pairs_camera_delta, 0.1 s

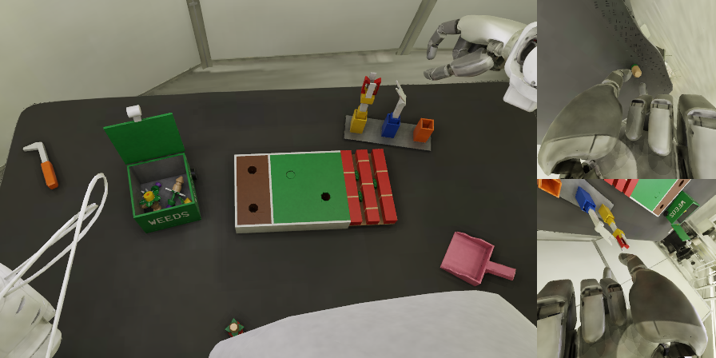R 283 -199 703, -46 24 85, -29 87 -41, 28, tips -49 -72 197, -46 -107 197, -28 -73 100, -8 -77 94, 10 -85 84. L -411 305 653, 4 73 68, -99 11 -6, 26, tips -49 75 194, -47 109 192, -28 77 99, -7 79 94, 11 86 83. Camera 766, 0 -45 -89

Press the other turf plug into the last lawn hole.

R: position x=+0 y=+0 z=+0 grip=+2 thumb thumb_x=+0 thumb_y=+0 thumb_z=+0 index index_x=+0 index_y=+1 index_z=+0 little little_x=+0 little_y=+0 little_z=+0 | L: position x=+1 y=+6 z=+6 rotation rx=+0.0 ry=+0.1 rz=-0.1 grip=+8 thumb thumb_x=-1 thumb_y=-1 thumb_z=+0 index index_x=-1 index_y=+1 index_z=+1
